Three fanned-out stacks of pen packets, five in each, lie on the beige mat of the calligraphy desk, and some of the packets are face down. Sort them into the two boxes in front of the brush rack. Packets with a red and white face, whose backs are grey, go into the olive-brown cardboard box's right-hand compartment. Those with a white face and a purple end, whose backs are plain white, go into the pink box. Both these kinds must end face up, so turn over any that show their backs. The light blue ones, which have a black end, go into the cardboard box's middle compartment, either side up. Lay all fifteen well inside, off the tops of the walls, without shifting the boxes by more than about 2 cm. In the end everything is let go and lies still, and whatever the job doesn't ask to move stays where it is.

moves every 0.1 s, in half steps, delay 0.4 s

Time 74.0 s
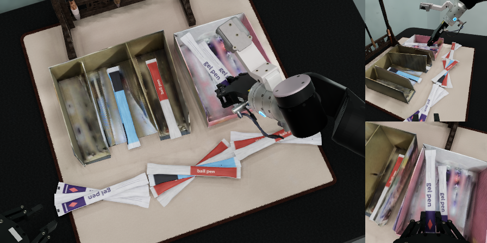C571 R524738354466582546580500560017e618674287 L452714286563547562570499429028e407642176

R499526496496500499500
R501522498
R499520498
R501520496
R499516496
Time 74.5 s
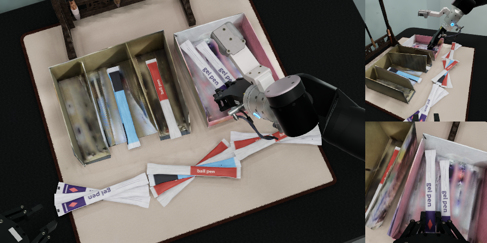C571 R524743355467583544580500560017e616675287 L452714286563547562570499429028e407642176

R501512498
R499512498
R501510496498500499514
R499508496498500499511
R499506498500498500507
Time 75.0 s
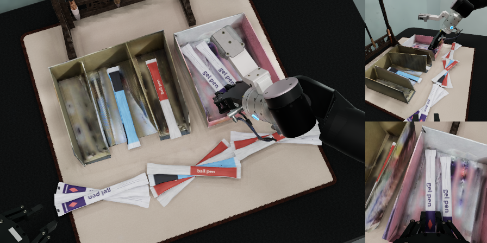C571 R524746355467584544580500560017e615676287 L452714286563547562570499429028e407642176

R499504498
R502504499
hold
hold
hold
